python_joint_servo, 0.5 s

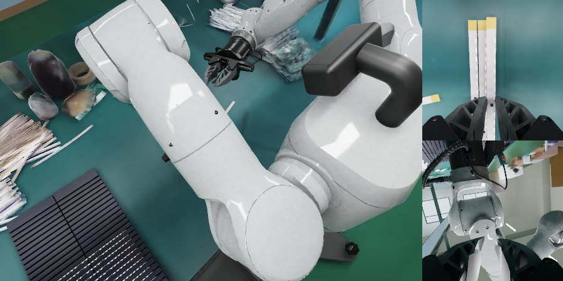R joints -155 45 117 -98 -67 37 -73, 330 -34 292, -26 97 0, -95 -26 17, 18. L joints 146 93 -108 -109 -12 -12 -17, 330 89 26, 0 0 -100, 0 100 0, 8. Camera -9 310 798, 36 -36 -86, -71 -71 0
right.servo_j([-2.712, 0.793, 2.048, -1.704, -1.172, 0.638, -1.276])
right.gripper.move(0.018)
left.servo_j([2.554, 1.615, -1.886, -1.898, -0.201, -0.204, -0.304])
left.gripper.move(0.008)

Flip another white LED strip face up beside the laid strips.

left.servo_j([2.576, 1.618, -1.879, -1.889, -0.194, -0.192, -0.297])
left.gripper.move(0.000)
